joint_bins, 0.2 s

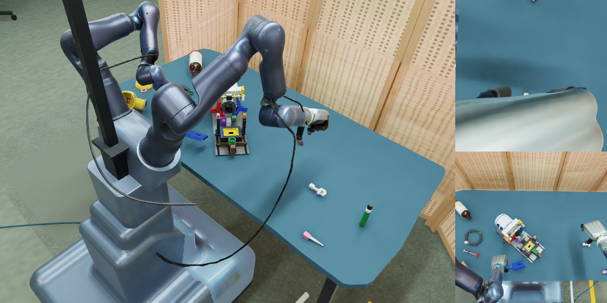R joints 93 -52 -52 -114 -41 58 1, 432 -311 201, -3 17 -98, 98 19 0, 55, tips -13 84 129, -27 129 150, -30 77 98, -43 78 81, -58 81 72. L joints -83 -87 -16 -123 -38 83 41, 259 129 73, -32 -32 -89, 88 25 -40, 16, tips -4 93 113, 16 108 145, 17 78 90, 32 83 76, 51 85 69. Camera -399 -758 994, 52 50 -69, 70 -71 1

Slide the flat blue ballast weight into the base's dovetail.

128 128 128 128 128 128 128 160 128 128 128 128 128 128 128 128 128 128 128 128 128 128 128 113 104 120 141 106 159 103 0 128 128 128 128 128 128 128 128 128 128 128 128 128 128 128
